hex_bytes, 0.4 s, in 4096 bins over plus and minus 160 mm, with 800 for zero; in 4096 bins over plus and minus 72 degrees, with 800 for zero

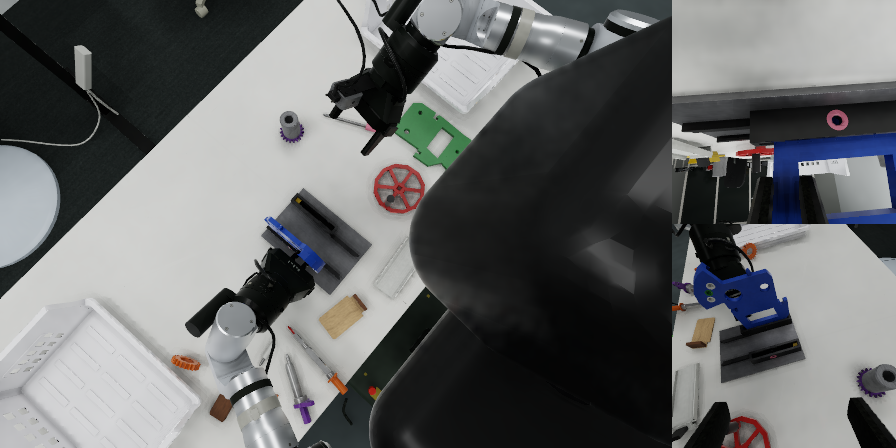R 31 706 320, -56 67 -49, -60 9 80, 91. L -74 859 90, 46 64 61, -76 -7 64, 20. Camera 932, 0 98 19, 100 0 0

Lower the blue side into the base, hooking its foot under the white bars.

800800800800800800000803843805800800800FFF
